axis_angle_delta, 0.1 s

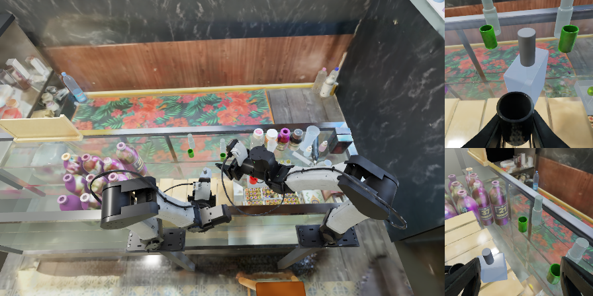R 253 53 159, 53 78 -33, 83 -56 0, 70. L 188 142 49, 91 4 -42, 1 -100 -7, 23. Camera -186 48 922, 54 1 -84, -2 -100 -3

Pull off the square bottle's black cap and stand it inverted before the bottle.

right position: 0.2 -0.5 1.3; rotation: 0.94 -0.33 -0.05 0.9; gripper: 7.1
left position: 0.1 -0.5 -0.8; rotation: -0.75 -0.66 -0.01 4.9; gripper: 0.0
